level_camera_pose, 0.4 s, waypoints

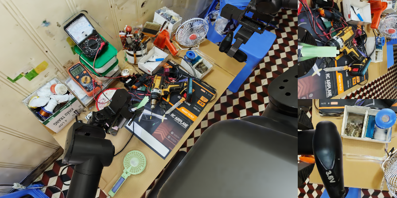R 392 680 533, 0 100 1, 62 0 79, 59. L -42 705 263, 54 67 51, 68 0 -73, 20. Camera 856, 0 92 39, 100 0 0
R598670383500600501562500579059 L489676316554567551568500427020

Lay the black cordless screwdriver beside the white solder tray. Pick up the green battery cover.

R603697389499600499561501579038 L490676316554567551568500427002
